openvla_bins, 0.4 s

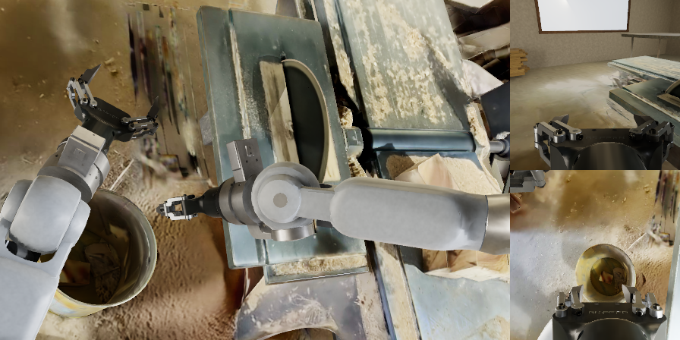R -145 64 923, -63 10 77, 76 -14 64, 62. L -207 -147 847, 19 -70 69, 85 47 24, 102. Camera 860, 42 -33 -85

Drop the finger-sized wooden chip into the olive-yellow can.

189 126 114 135 125 111 156 128 128 128 128 128 128 255
